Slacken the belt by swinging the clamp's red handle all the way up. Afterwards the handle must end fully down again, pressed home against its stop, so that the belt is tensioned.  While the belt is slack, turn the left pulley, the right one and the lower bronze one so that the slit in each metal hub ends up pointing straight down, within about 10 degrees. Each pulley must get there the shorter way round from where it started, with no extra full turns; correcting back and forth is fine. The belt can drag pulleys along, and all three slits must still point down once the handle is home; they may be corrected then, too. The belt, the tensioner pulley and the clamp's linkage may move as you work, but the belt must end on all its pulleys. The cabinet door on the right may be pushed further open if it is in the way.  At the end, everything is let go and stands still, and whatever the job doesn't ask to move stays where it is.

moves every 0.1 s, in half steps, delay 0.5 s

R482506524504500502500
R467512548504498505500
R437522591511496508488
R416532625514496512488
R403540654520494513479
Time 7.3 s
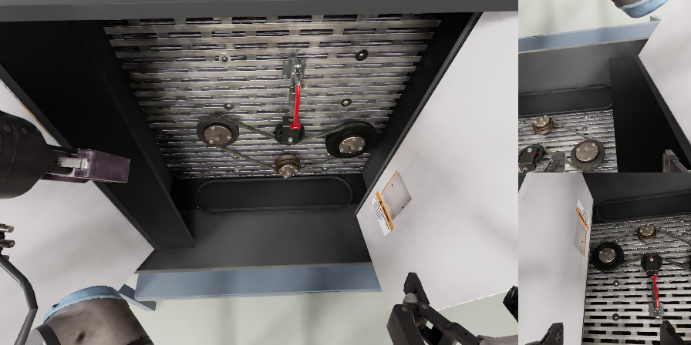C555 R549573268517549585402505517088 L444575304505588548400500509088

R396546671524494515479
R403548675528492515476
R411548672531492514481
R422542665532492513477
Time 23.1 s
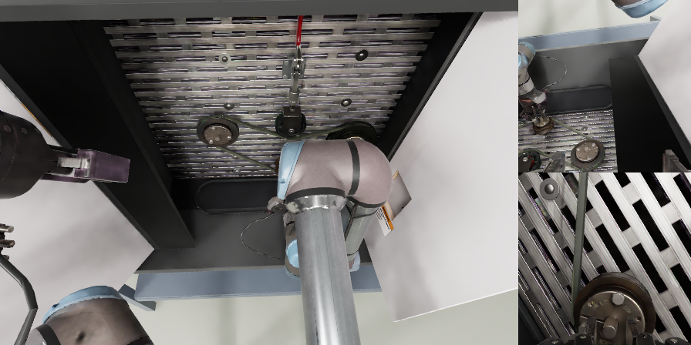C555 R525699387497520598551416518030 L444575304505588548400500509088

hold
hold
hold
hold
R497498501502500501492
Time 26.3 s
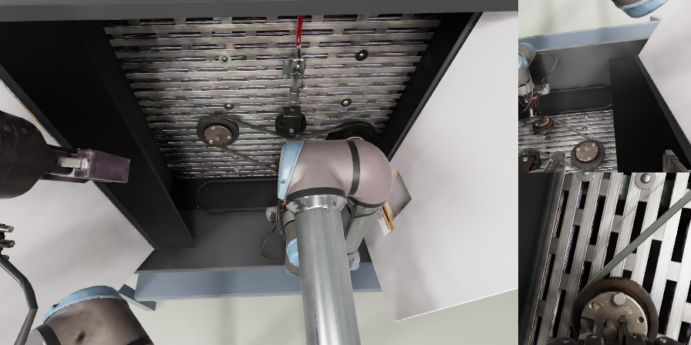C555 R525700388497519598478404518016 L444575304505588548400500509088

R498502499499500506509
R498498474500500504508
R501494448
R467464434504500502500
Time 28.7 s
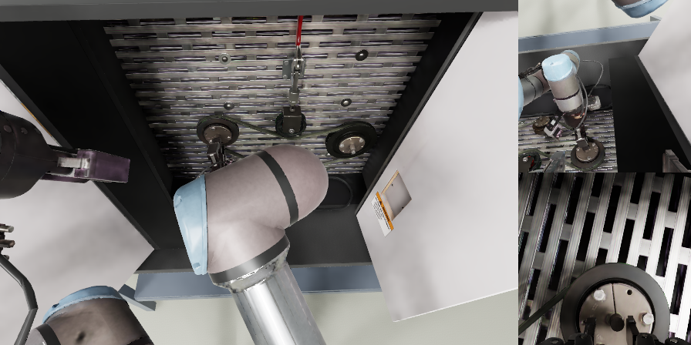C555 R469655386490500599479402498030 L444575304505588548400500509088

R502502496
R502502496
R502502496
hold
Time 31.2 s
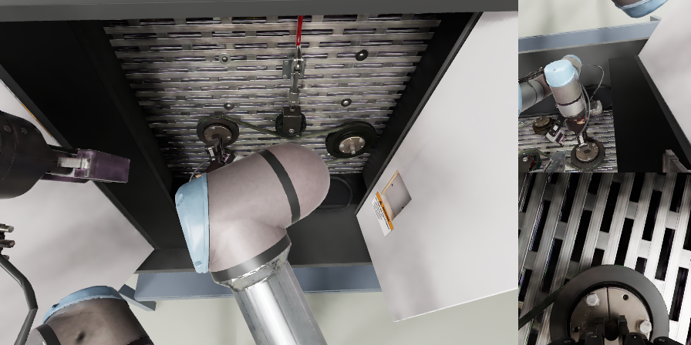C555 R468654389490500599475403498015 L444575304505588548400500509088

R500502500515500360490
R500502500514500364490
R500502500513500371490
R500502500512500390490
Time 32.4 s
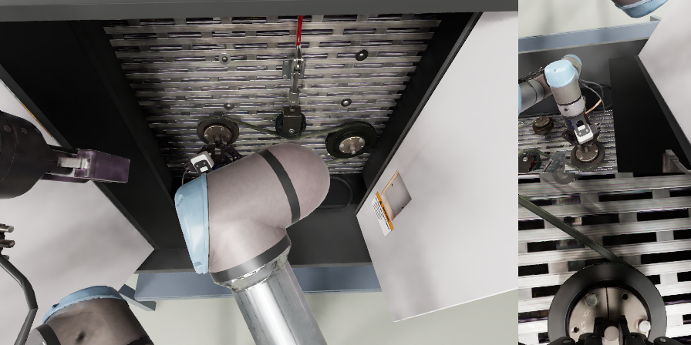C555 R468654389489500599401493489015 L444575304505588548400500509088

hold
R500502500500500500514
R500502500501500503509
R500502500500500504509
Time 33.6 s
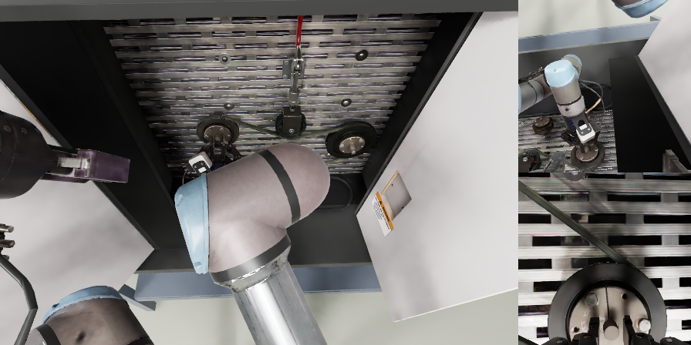C555 R468654389489500599401498489024 L444575304505588548400500509088

R615332515503504499500
R618326521501504498500
R621324525501506498500
R621324525501506498505
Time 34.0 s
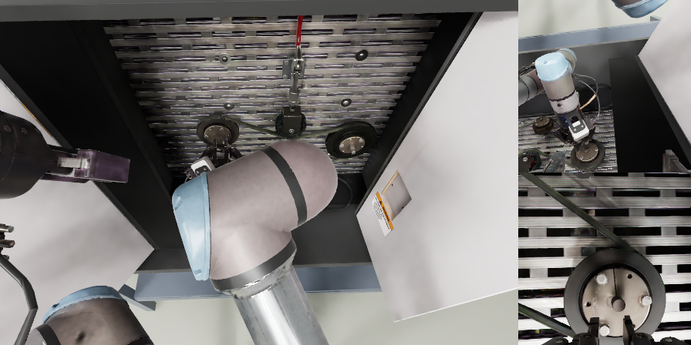C555 R473647382490500599401498490024 L444575304505588548400500509088

R623322526503506499505
R623322526503504499506
R623322526503504499506
R621322525504504497500
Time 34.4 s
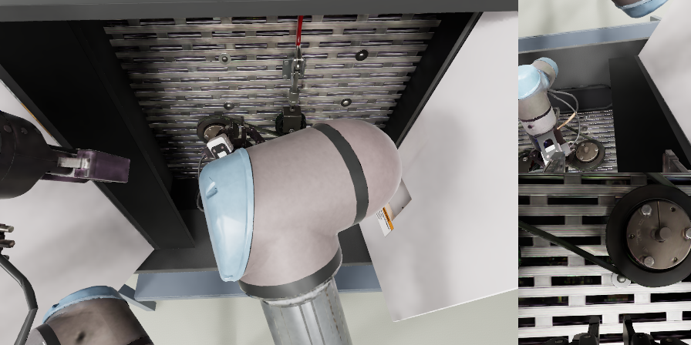C555 R486627383492499600400498492024 L444575304505588548400500509088

R621322525
R610338537
R599352549501504498500
R569386565
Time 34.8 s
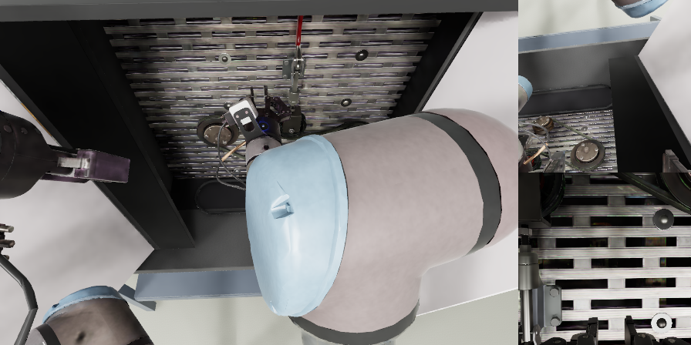C555 R501606387494498600400499494028 L444575304505588548400500509088

R545418577
R525446580
R513464577
R507482558
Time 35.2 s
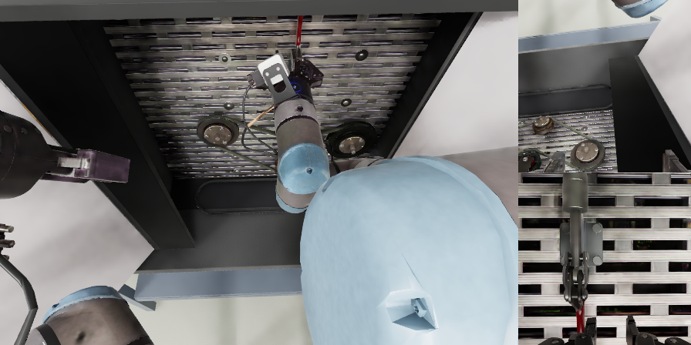C555 R515585391495497600400500495030 L444575304505588548400500509088

R503492540
R501496523
R500500512
R501502507
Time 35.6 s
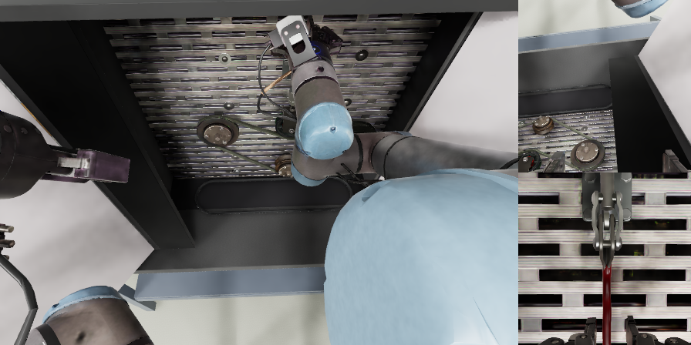C555 R522573399497497600400500497030 L444575304505588548400500509088

R501502503
hold
hold
hold
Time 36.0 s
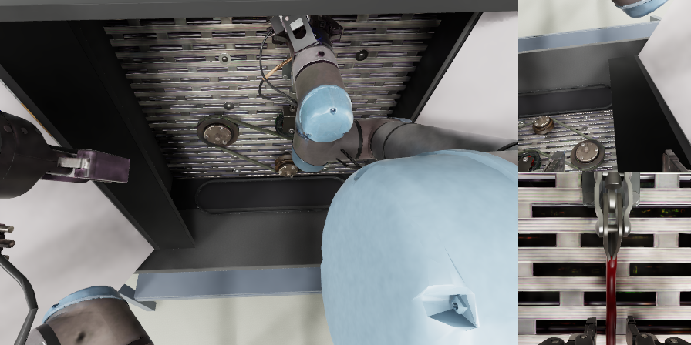C555 R522571405497497600400500497030 L444575304505588548400500509088

hold
R500500504500500500494
R499500506500500500494
R499500506502500501487
R500500504502500501487
R499498502503500499473
R500498500503500499476
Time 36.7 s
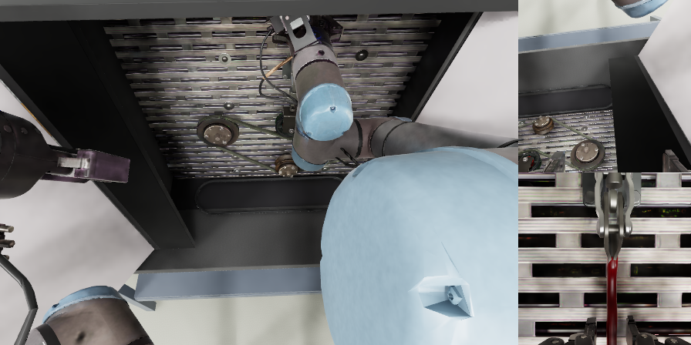C555 R522572405497497600400500497030 L444575304505588548400500509088

R499496493503500499480
R500494484503500499483
R501492457509500500490
R501490430518500501490
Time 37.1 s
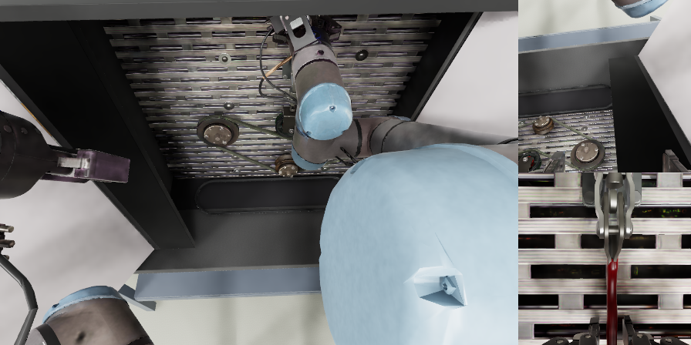C555 R522572406497496600400500497022 L444575304505588548400500509088

R503500399527500501490
R503510377533500502490
R506532364536500501490
R506552360538500500490
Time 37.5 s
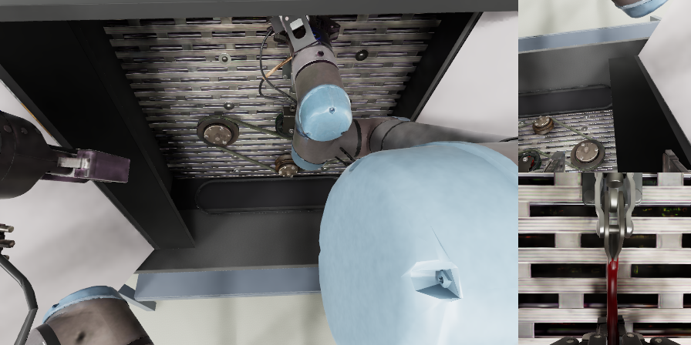C555 R522572405497495600400500497010 L444575304505588548400500509088

R505564378536500501490
R504570395531500501490
R503556427522500501490
R501542453513500500490
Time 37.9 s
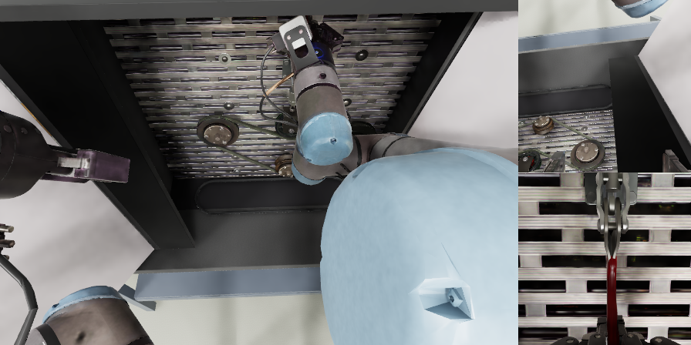C555 R522571395497485599400500497010 L444575304505588548400500509088

R501526473506500501529
R500514484503500499529
R500494487497500501529
R500478487493500501529
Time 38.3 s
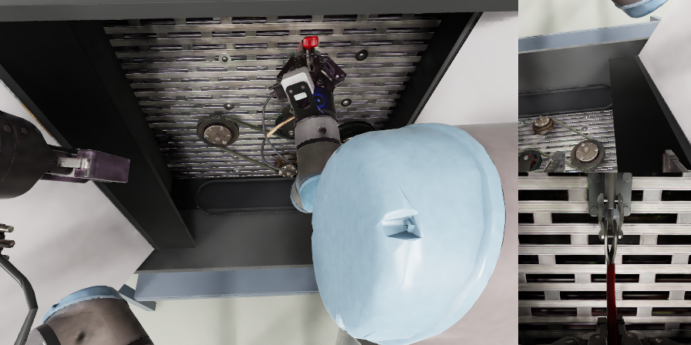C555 R523577380497470595400500497010 L444575304505588548400500509088

R501452482487500500523
R500430479482500499509
R498428478480500498500
R499430481480500498500
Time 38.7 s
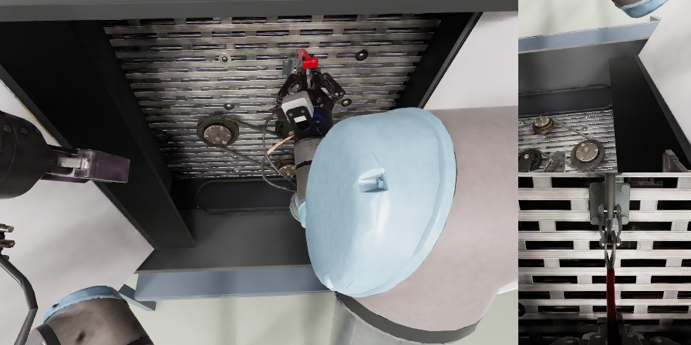C555 R523581376497466594400500497013 L444575304505588548400500509088

R498448483484500500500
R498466487487500500500
R500482488491500500461
R499494490493500501461
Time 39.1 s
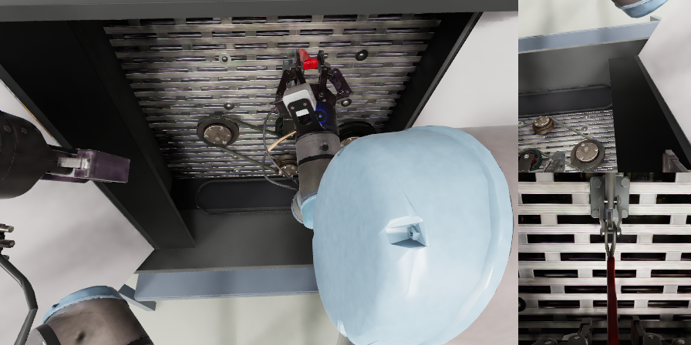C555 R523577374497470595400500497039 L444575304505588548400500509088

R500520479493500501461
R500542470491500500490
R502576458488500500470
R503602449487500500485
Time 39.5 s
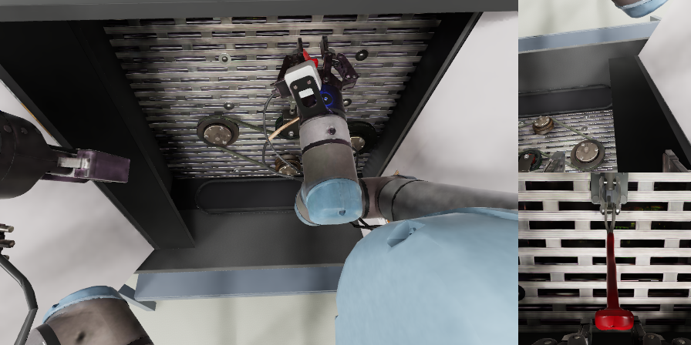C555 R523570373497477597400500497039 L444575304505588548400500509088

R503636452484500500500
R504664459482500499500
R502682483482500499500
R503692504482500499500
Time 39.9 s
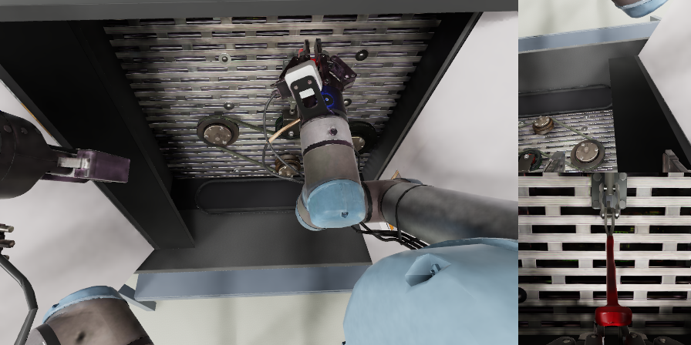C555 R523571371497480598400500497008 L444575304505588548400500509088

R502684530482500499500
R502674551482500499500
R500646564484500500500
R500620571487500500500
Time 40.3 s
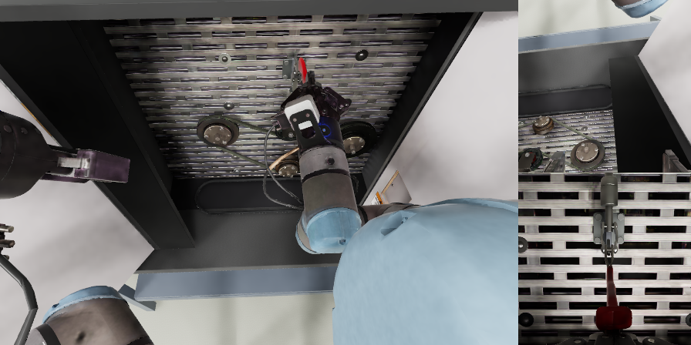C555 R524586366497486599400500497000 L444575304505588548400500509088

R500590564488500500500
R499566556491500500500
R500542538493500501500
R500526525
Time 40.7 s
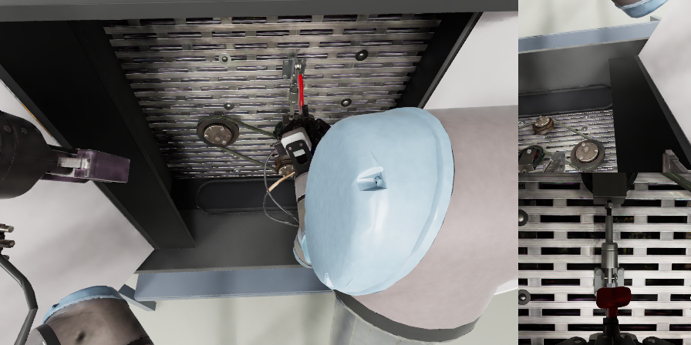C555 R524608368497493600400500497000 L444575304505588548400500509088

R500514513
R501508507
R501504503
hold
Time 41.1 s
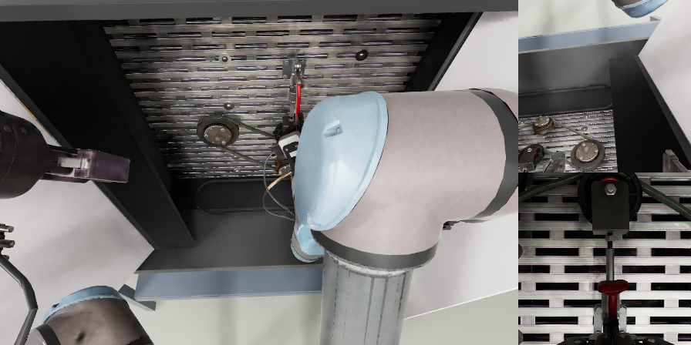C555 R524620376497498600400500497000 L444575304505588548400500509088

hold
hold
hold
hold
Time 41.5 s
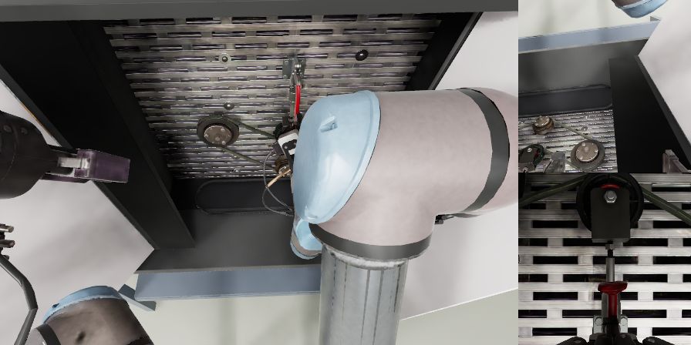C555 R524623378497500600400500497000 L444575304505588548400500509088

R500500500
R499500502
hold
R498500504
R500500504
R500500504
R500502504
R500502504
R500502504
R500502504
hold
R500500500
hold
R501500498
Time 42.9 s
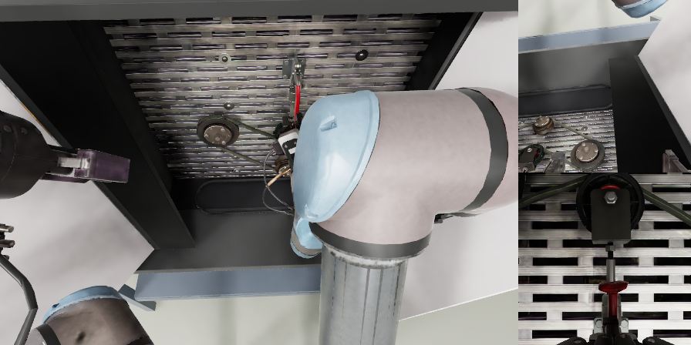C555 R524623379497500600400500497000 L444575304505588548400500509088

R500500496
R501500494
R500500491
R501500494
R501498494
R500496496
R500496496
R499496497
R500498470
R500500445
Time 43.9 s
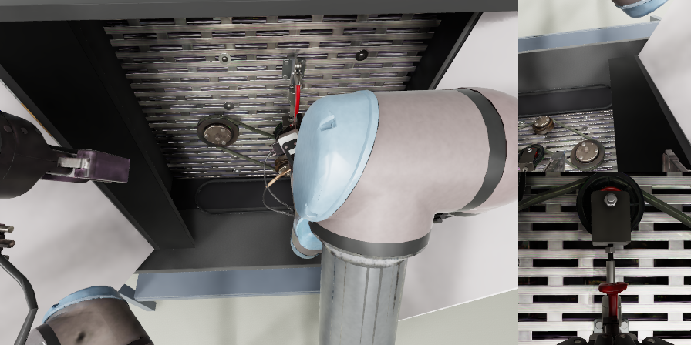C555 R524623379497500600400500497000 L444575304505588548400500509088

R497508417493500501520
R492516398487502500520
R488524391482502499538
R484528391479502500538
R483530393478502499540
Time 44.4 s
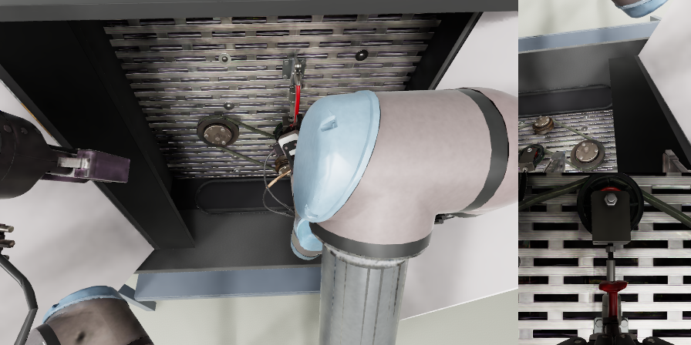C555 R524623377497500600400500497000 L444575304505588548400500509088

R483532397478502499536
R483534397478502499540
R482534399476502498536
R484532405478502499540
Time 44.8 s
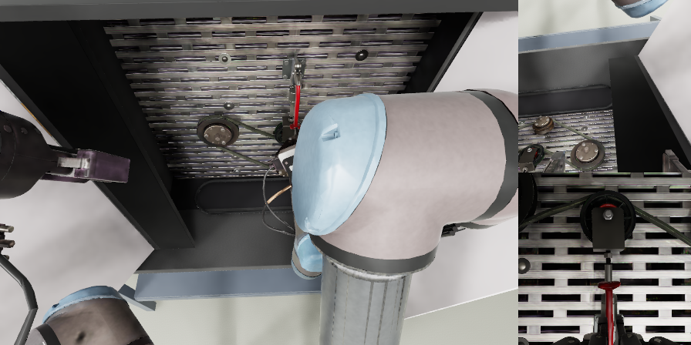C555 R523625366497504600400500497014 L444575304505588548400500509088

R485530410478502499534
R488522434484502500524
R492516457489502499516
R495510477494502499508
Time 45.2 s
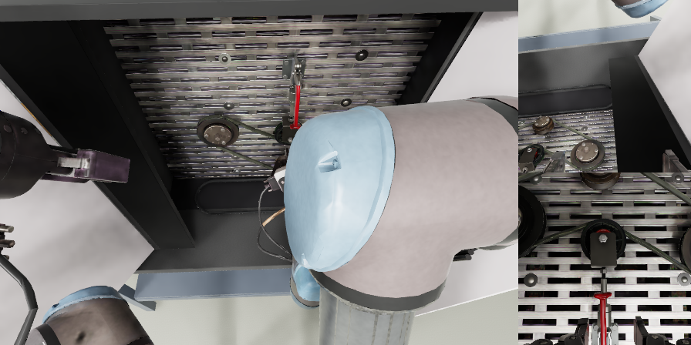C555 R521628353498513599400500498048 L444575304505588548400500509088

R497506489
R498504495
hold
hold
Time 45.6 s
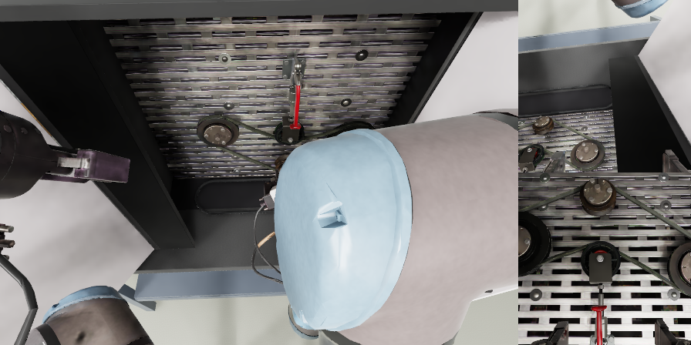C555 R520631343499522598400500499083 L444575304505588548400500509088

hold
hold
hold
hold
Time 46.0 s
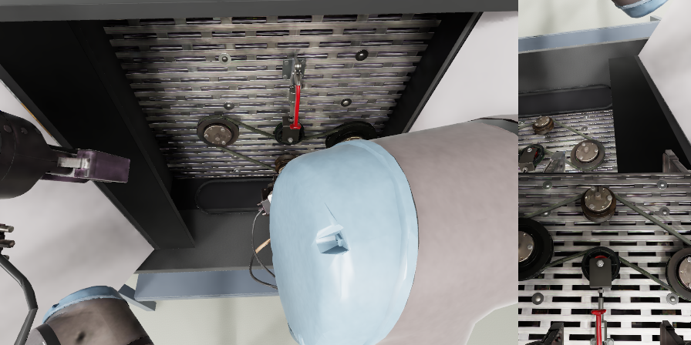C555 R519632341500524597400501500087 L444575304505588548400500509088

hold
hold
hold
hold
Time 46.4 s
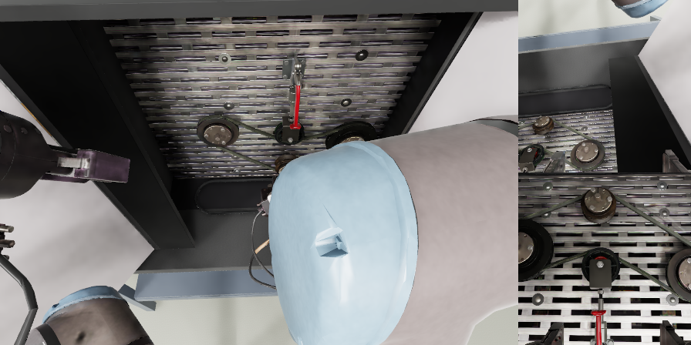C555 R519632340500524597400501500087 L444575304505588548400500509088

hold
hold
hold
hold
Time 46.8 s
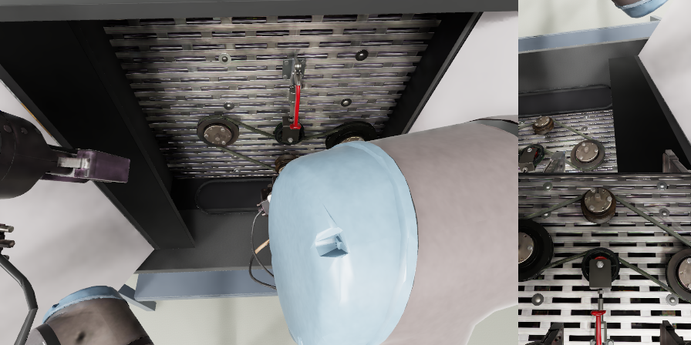C555 R519632340500524597400501500087 L444575304505588548400500509088

hold
